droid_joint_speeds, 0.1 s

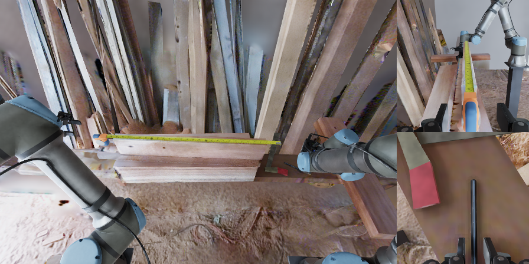R joints -92 -113 -127 -24 101 -62, 487 -468 69, 13 20 -97, 87 -49 1, 24. L joints -34 -126 -71 -151 57 173, 465 575 351, -2 -99 -15, -100 2 0, 58. Camera -86 39 994, 65 3 -76, 4 -100 0

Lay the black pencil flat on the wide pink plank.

[0.00, -0.03, 0.00, 0.03, 0.00, 0.00, 0.73, 0.00, 0.00, 0.00, 0.00, 0.00, 0.00, 0.34]
